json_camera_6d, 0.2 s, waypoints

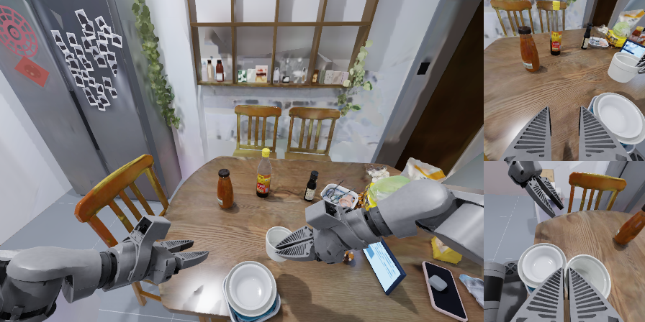R 105 243 529, -66 49 57, 20 -62 76, 7. L -129 253 557, 48 25 84, 81 24 -53, 54. Base. Camera 671, 0 -84 -54
{"right": {"position": [0.105, 0.243, 0.529], "rotation": [-0.728, -0.614, -0.307, 0.200, -0.618, 0.761], "gripper": 0.007}, "left": {"position": [-0.129, 0.253, 0.557], "rotation": [0.330, -0.940, 0.086, 0.812, 0.236, -0.534], "gripper": 0.054}, "base": [0.000, 0.000, 0.000]}

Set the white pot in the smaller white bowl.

{"right": {"position": [0.055, 0.288, 0.499], "rotation": [-0.720, -0.563, -0.406, 0.043, -0.620, 0.783], "gripper": 0.000}, "left": {"position": [-0.129, 0.253, 0.557], "rotation": [0.330, -0.940, 0.086, 0.812, 0.236, -0.534], "gripper": 0.056}, "base": [0.000, 0.000, 0.000]}
